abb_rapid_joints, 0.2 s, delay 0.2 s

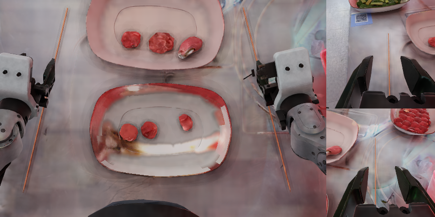R joints -74 -78 103 -18 93 -13 -25, 317 -183 66, 76 17 -63, 23 -97 2, 43. L joints -48 92 -79 -21 -87 -14 23, 309 218 72, 82 -13 -56, -17 -98 -2, 44. Camera 148 -1 851, 11 1 -99, 2 -100 0
T_ROB_R: MoveAbsJ [-73.6,-78.2,103.1,-17.9,92.6,-13.3,-24.9], vmax, fine, tool0;
T_ROB_R: g_MoveTo 43.1;
T_ROB_L: MoveAbsJ [-48.4,91.5,-79.2,-20.5,-86.7,-13.9,23.1], vmax, fine, tool0;
T_ROB_L: g_MoveTo 44.4;

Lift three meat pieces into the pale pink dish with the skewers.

T_ROB_R: MoveAbsJ [-80.0,-97.8,102.0,-38.7,93.4,-6.8,-24.9], vmax, fine, tool0;
T_ROB_R: g_MoveTo 81.8;
T_ROB_L: MoveAbsJ [-48.7,112.3,-78.1,-40.1,-91.8,-14.9,21.2], vmax, fine, tool0;
T_ROB_L: g_MoveTo 81.7;
